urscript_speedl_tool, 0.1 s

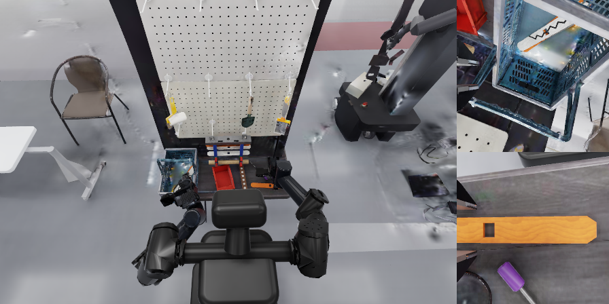R 273 1322 663, 0 100 0, 6 0 100, 47. L -220 1078 587, -14 57 81, -39 -78 48, 21. Camera 1342, -1 82 57, 100 1 0

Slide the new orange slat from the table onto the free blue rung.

speedl(in_tool([-0.004, 0.001, 0.013, 0.00, 0.00, 0.00]), a=5) # right
rq_move(151) # right
speedl(in_tool([0.000, 0.000, 0.000, 0.00, 0.00, 0.00]), a=5) # left
rq_move(203) # left
